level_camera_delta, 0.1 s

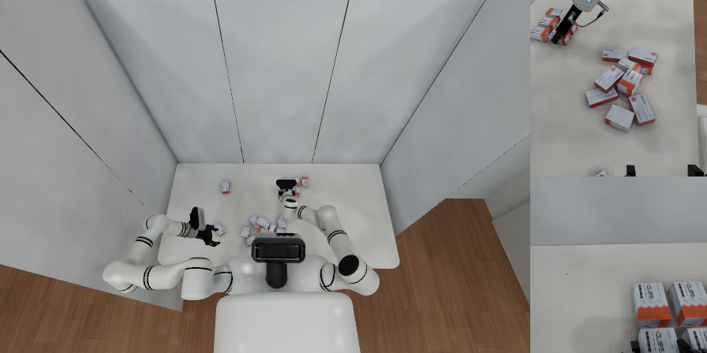R 85 1368 693, 0 77 64, 100 0 0, 42. L -255 1237 398, 53 84 12, 22 0 -98, 58. Camera 1396, -2 87 50, 100 2 0

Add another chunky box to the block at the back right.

R502500500500500500502 L500500500500500500501
